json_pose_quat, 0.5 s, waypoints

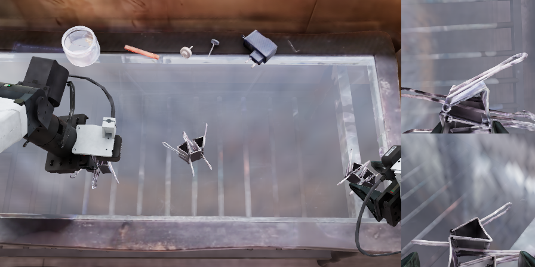R 249 -321 45, 60 58 -55, 69 -72 -2, 62. L 280 200 57, -2 -35 -94, -100 4 1, 28. Camera -6 1 877, 38 -1 -92, 0 -100 1
{"right": {"position": [0.249, -0.321, 0.045], "rotation": [0.184, -0.819, -0.324, -0.436], "gripper": 0.062}, "left": {"position": [0.280, 0.200, 0.057], "rotation": [0.131, 0.681, -0.711, 0.121], "gripper": 0.028}}

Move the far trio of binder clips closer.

{"right": {"position": [0.251, -0.322, 0.046], "rotation": [0.181, -0.817, -0.327, -0.438]}, "left": {"position": [0.281, 0.201, 0.057], "rotation": [0.129, 0.681, -0.710, 0.122], "gripper": 0.017}}
